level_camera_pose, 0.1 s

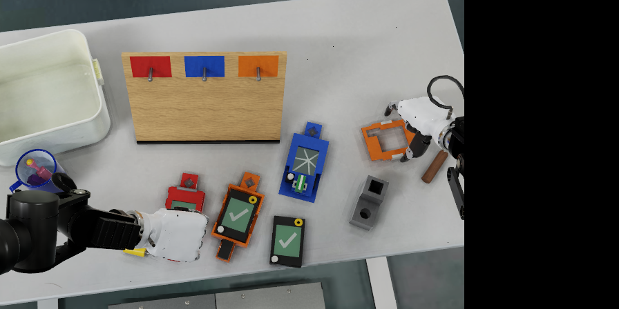R 313 1092 446, -57 81 -13, -24 -1 97, 84, tips -70 100 179, -71 200 186, -67 123 143, -86 121 132, -107 126 124. L -104 1056 226, -18 98 2, 97 18 -16, 23, tips 30 115 191, 33 175 200, 40 128 150, 61 130 141, 81 136 135. Camera 1117, 0 94 35, 100 0 0
R578773361443581487476499597084t500500500i500500500m500500500r500500500l500500500 L474764306482598502597518484023t500500500i500500500m500500500r500500500l500500500

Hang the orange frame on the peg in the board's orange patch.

R578774361443581486476500597089 L474764306482598502597518484030i500499500
